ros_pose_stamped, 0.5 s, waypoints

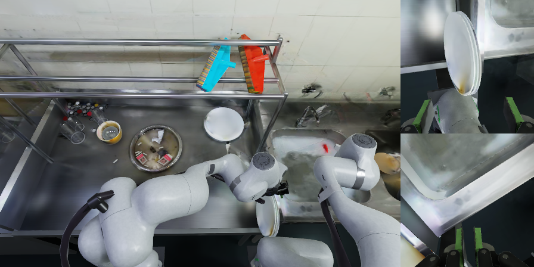R 289 -551 308, 0 -15 -99, -49 -86 13, 15. L 228 -276 296, -1 -31 -95, 1 -95 31, 88. Camera -97 35 1250, 57 -1 -82, -1 -100 0
right_pose: {position: {x: 0.2894, y: -0.5507, z: 0.3084}, orientation: {x: 0.965, y: -0.252, z: 0.020, w: 0.071}}
right_gripper: {position: 0.0153}
left_pose: {position: {x: 0.2281, y: -0.2762, z: 0.2962}, orientation: {x: 0.988, y: 0.006, z: -0.005, w: 0.155}}
left_gripper: {position: 0.0876}

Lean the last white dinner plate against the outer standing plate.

finished: true
